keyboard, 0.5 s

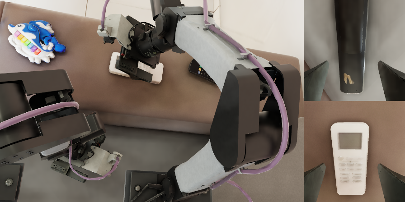R 141 658 303, -39 92 8, 15 -2 99, 86. L 11 832 74, 40 90 -16, -38 0 -93, 81. Camera 868, 26 92 28, 96 -27 0

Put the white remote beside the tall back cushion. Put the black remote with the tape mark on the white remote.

R> f11 L> f12 w1 x1
